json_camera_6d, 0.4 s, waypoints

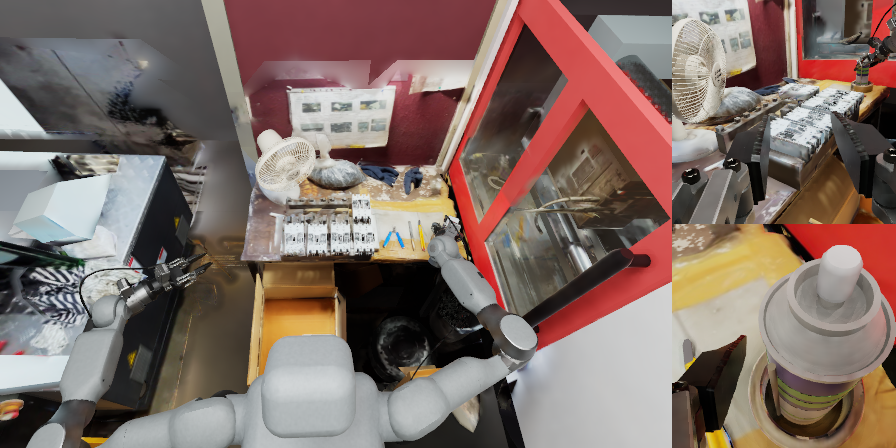R 459 18 1434, 36 -19 91, 88 40 -26, 79. L -415 114 1121, 79 -46 42, 61 66 -43, 37. Camera 1283, 3 -56 -83
{"right": {"position": [0.459, 0.018, 1.434], "rotation": [0.321, -0.894, -0.313, 0.878, 0.405, -0.256], "gripper": 0.079}, "left": {"position": [-0.415, 0.114, 1.121], "rotation": [0.081, -0.595, -0.800, 0.613, 0.662, -0.431], "gripper": 0.037}}

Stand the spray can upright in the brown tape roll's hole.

{"right": {"position": [0.455, -0.002, 1.382], "rotation": [0.319, -0.895, -0.311, 0.879, 0.402, -0.256], "gripper": 0.080}, "left": {"position": [-0.415, 0.114, 1.120], "rotation": [0.081, -0.596, -0.799, 0.613, 0.662, -0.431], "gripper": 0.038}}
